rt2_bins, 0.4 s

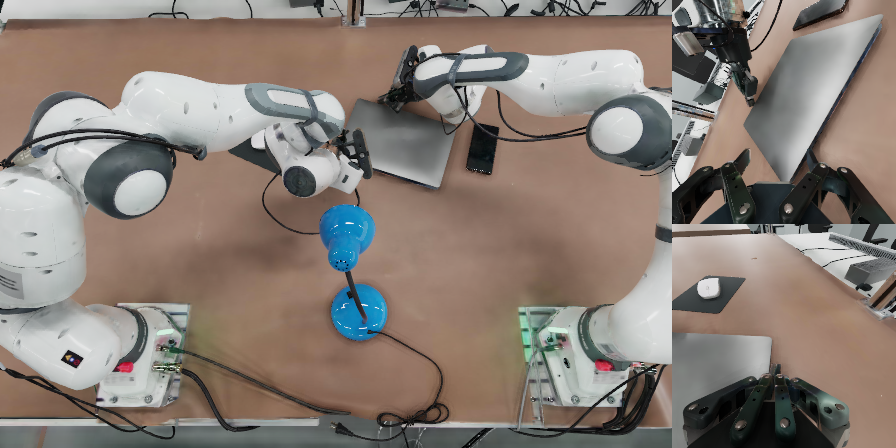R 679 -85 20, 23 63 -74, 94 -33 2, 0. L 503 16 43, 62 -31 -72, -78 -26 -57, 85. Camera -48 40 1036, 32 1 -95, 0 -100 -2

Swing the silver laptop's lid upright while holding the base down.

0 128 127 127 128 128 128 255 131 127 141 127 127 128 1
